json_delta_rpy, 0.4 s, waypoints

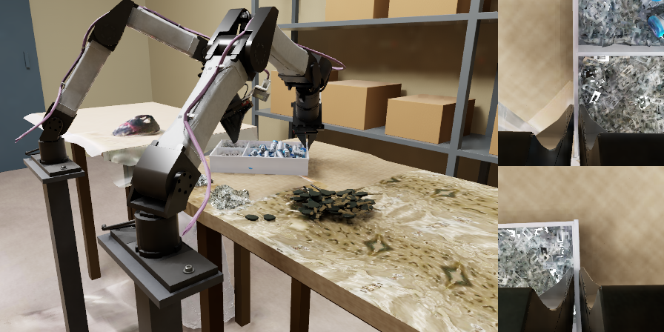R 554 -79 46, 50 45 -74, 69 -73 2, 3. L 439 90 53, 30 -37 -88, -72 -70 5, 3. Camera -233 -812 310, 60 75 -29, 78 -62 0

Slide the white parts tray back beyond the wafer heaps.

{"right": {"position": {"x": -76.3, "y": -45.4, "z": -5.8}, "rotation": {"roll": -1.7, "pitch": 7.6, "yaw": -26.1}, "grip": 0.00}, "left": {"position": {"x": 31.7, "y": -19.2, "z": 5.8}, "rotation": {"roll": 1.8, "pitch": -4.7, "yaw": -28.1}, "grip": 0.00}}
